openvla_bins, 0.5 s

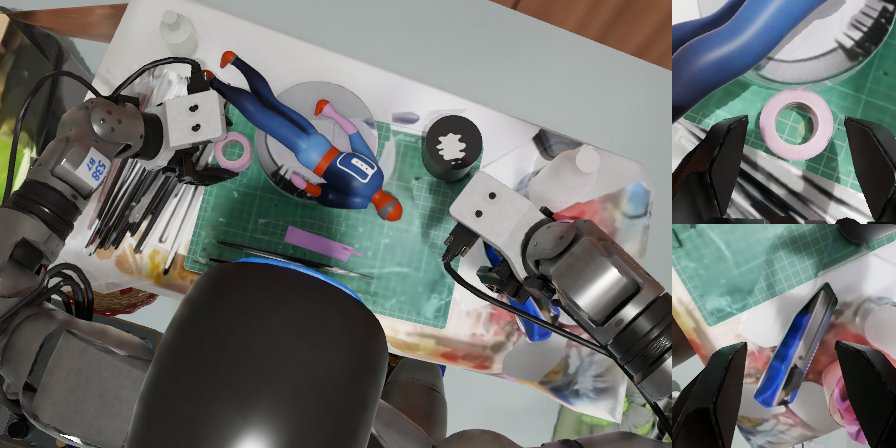R 164 29 832, -20 0 98, 61 -78 13, 49. L -123 -85 938, 67 5 74, 13 97 -18, 56. Camera 942, 0 -17 -99

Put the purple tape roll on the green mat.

128 128 128 128 128 128 156 132 128 133 128 128 128 176
